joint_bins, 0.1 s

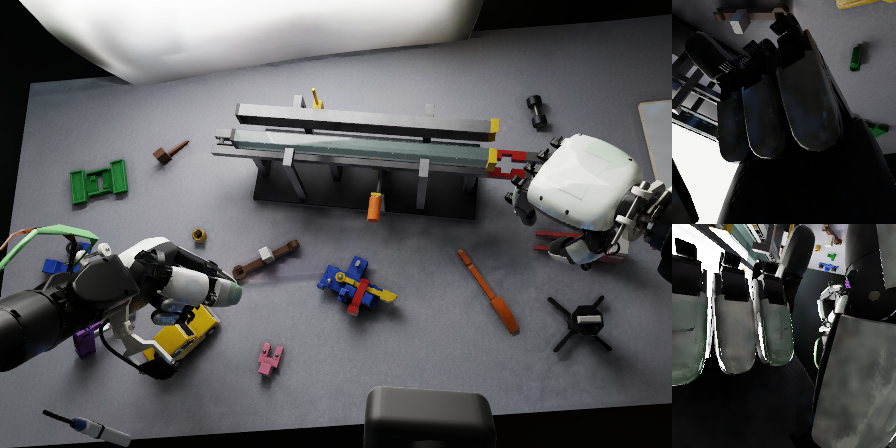R joints -26 -29 41 -63 17 0, 343 -138 168, -45 54 -71, -73 -69 -5, 29, tips 48 100 69, 50 47 74, 23 76 8, 36 74 -7, 49 74 -22. L joints 64 -18 36 -73 2 31, 259 241 145, 34 -89 -32, 43 45 -78, 19, tips 27 -102 63, 26 -56 65, 13 -81 3, 28 -79 -10, 44 -78 -23. Camera 142 22 852, 28 12 -95, 7 -99 -11

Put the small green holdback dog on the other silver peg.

128 128 128 128 128 128 96 128 128 128 128 128 128 128 128 128 128 128 128 128 128 128 127 131 125 133 118 136 66 128 128 128 128 128 128 128 128 128 128 128 128 128 128 128
